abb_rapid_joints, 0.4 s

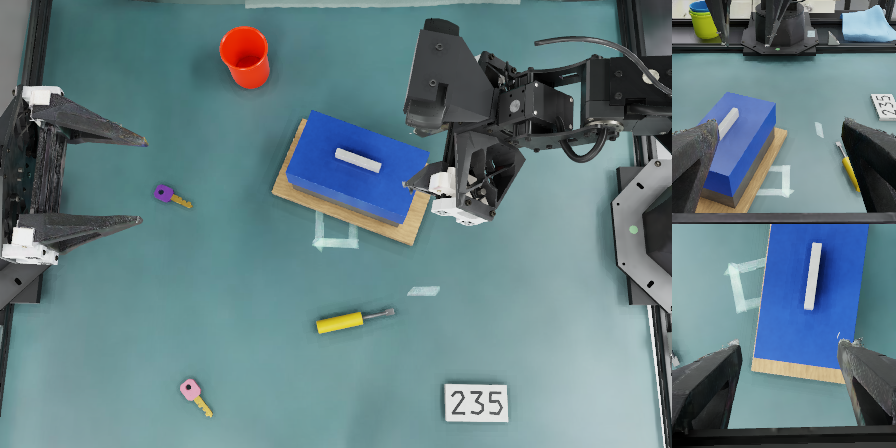R joints -5 -16 30 -2 43 8, 44 -89 196, 7 53 -85, 98 -20 -5, 53. L joints 0 -57 69 -1 -6 1, -1 179 267, 0 -99 -12, -100 0 0, 66. Camera -149 -7 769, 21 1 -98, 0 -100 -1
T_ROB_R: MoveAbsJ [-5.3,-16.0,30.3,-2.3,43.3,7.6], vmax, fine, tool0;
T_ROB_R: g_MoveTo 52.6;
T_ROB_L: MoveAbsJ [-0.1,-57.0,69.2,-0.6,-5.9,0.8], vmax, fine, tool0;
T_ROB_L: g_MoveTo 66.0;

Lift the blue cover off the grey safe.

T_ROB_R: MoveAbsJ [-7.4,1.7,10.1,-1.6,63.0,10.1], vmax, fine, tool0;
T_ROB_R: g_MoveTo 47.1;
